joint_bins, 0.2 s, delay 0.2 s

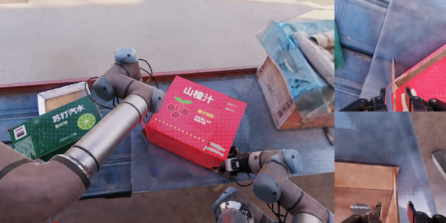R joints 43 -124 155 -100 -54 -119, 294 -202 90, 25 60 -76, -92 40 2, 44. L joints 59 -71 94 -102 -101 131, 510 100 154, -27 -8 -96, 34 -94 -2, 34. Camera 60 25 995, 48 -4 -87, -8 -100 0

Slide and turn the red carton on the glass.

128 127 128 128 128 128 1 128 128 128 128 128 128 0
